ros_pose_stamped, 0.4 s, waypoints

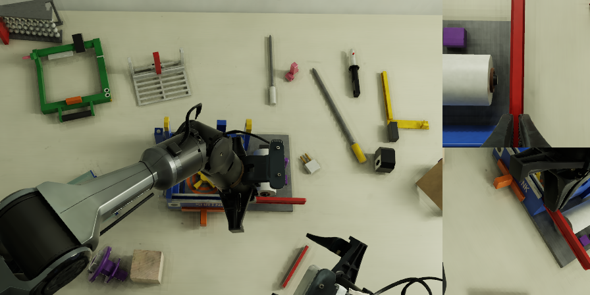R 120 -136 164, 56 48 -67, 81 -49 33, 98. L 263 -77 73, -2 -38 -93, -100 1 1, 6. Camera 3 2 849, 42 -3 -91, 0 -100 4
right_pose: {position: {x: 0.1198, y: -0.1364, z: 0.1637}, orientation: {x: -0.764, y: -0.503, z: -0.401, w: 0.048}}
right_gripper: {position: 0.0985}
left_pose: {position: {x: 0.2631, y: -0.0768, z: 0.0732}, orientation: {x: 0.691, y: -0.697, z: 0.130, w: 0.141}}
left_gripper: {position: 0.0056}

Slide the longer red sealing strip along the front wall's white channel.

right_pose: {position: {x: 0.1198, y: -0.1363, z: 0.1637}, orientation: {x: -0.764, y: -0.503, z: -0.401, w: 0.049}}
right_gripper: {position: 0.0994}
left_pose: {position: {x: 0.2634, y: -0.0619, z: 0.0722}, orientation: {x: 0.693, y: -0.695, z: 0.130, w: 0.141}}
left_gripper: {position: 0.0008}
